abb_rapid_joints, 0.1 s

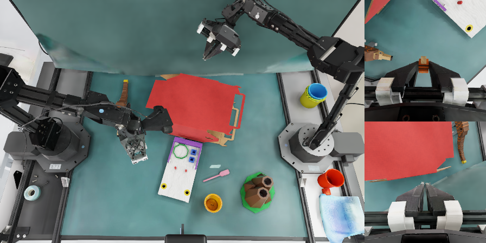R joints -47 13 -11 31 80 -124, 264 -79 232, -26 48 -84, 33 86 39, 0. L joints -8 -6 21 0 75 -30, -46 157 158, 0 2 -100, -93 -37 -1, 17. Camera -304 -1 906, 42 1 -91, 0 -100 -1
T_ROB_R: MoveAbsJ [-46.9,13.3,-11.5,31.3,80.0,-124.0], vmax, fine, tool0;
T_ROB_R: g_MoveTo 0.0;
T_ROB_L: MoveAbsJ [-8.2,-5.7,21.3,-0.1,75.3,-30.0], vmax, fine, tool0;
T_ROB_L: g_MoveTo 16.9;

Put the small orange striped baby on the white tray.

T_ROB_L: MoveAbsJ [-10.9,-0.8,15.9,0.1,76.0,-25.9], vmax, fine, tool0;
T_ROB_L: g_MoveTo 2.4;
